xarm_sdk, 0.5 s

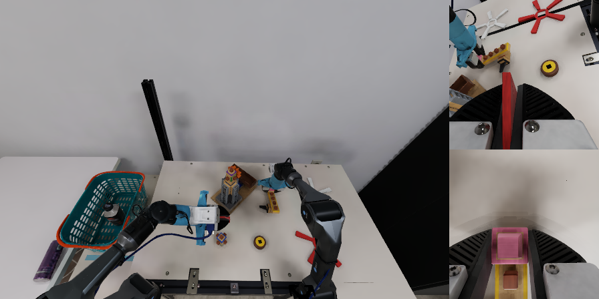R 437 -228 20, 20 -1 -98, -4 -100 0, 31. L 191 17 227, 21 -80 -56, -93 1 -37, 6. Camera -87 36 853, 70 -2 -71, 1 -100 3
right.set_servo_cartesian([437.4, -227.8, 19.9, 179.9, -11.8, -2.2])
right.set_gripper_position(280)
left.set_servo_cartesian([191.2, 16.5, 227.2, -146.9, -47.7, -116.6])
left.set_gripper_position(52)

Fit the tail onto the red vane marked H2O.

right.set_servo_cartesian([432.3, -228.8, 54.2, 179.9, -11.1, -4.3])
right.set_gripper_position(0)
left.set_servo_cartesian([191.2, 16.6, 226.9, -146.9, -47.6, -116.6])
left.set_gripper_position(0)
